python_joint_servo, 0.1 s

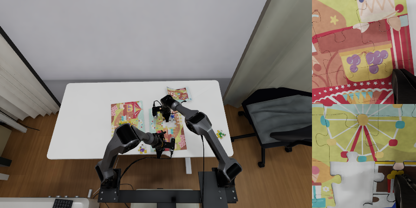R joints 36 149 -117 -1 60 -57, 403 -13 14, 1 0 -100, 100 6 1, 0. L joints -58 120 -48 11 11 30, 179 18 15, 10 -17 -98, -98 12 -13, 0. Camera -142 33 1144, 50 2 -87, -1 -100 -2
right.servo_j([0.626, 2.601, -2.046, -0.025, 1.050, -0.992])
right.gripper.move(0.000)
left.servo_j([-1.006, 2.093, -0.841, 0.187, 0.194, 0.526])
left.gripper.move(0.000)

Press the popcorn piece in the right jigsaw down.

right.servo_j([0.625, 2.580, -2.029, -0.026, 1.057, -0.992])
left.servo_j([-1.006, 2.132, -0.839, 0.194, 0.187, 0.520])
